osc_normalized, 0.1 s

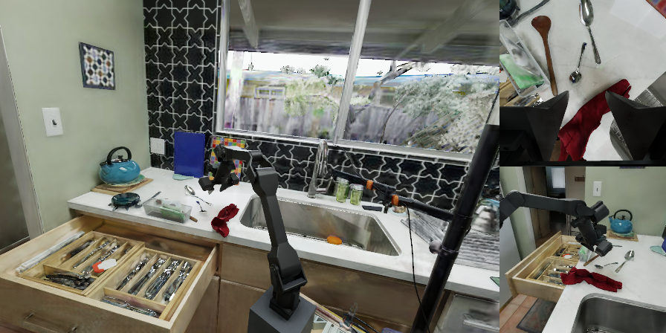R 508 -192 138, 47 -10 -88, -21 -98 0, 57. Camera -194 474 554, 58 -76 -28, -77 -63 9

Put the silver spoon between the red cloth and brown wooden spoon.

[-0.006, 0.002, 0.013, 0.003, 0.005, -0.028, -0.33]
